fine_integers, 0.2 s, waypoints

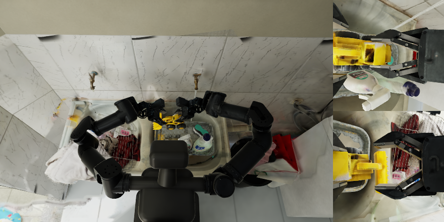R 431 -54 208, -5 63 -77, 100 6 -1, 43. L 426 20 208, 7 -70 -71, -100 -10 -1, 69. Camera -147 -4 1326, 49 1 -87, 2 -100 0
43150,-5364,20782,-17566,-18667,-6227,4256,42552,2025,20823,18599,-16971,7699,6930

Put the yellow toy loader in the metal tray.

43148,-7081,18747,-17627,-18694,-6054,0,42285,4045,22632,18590,-16974,7705,7040
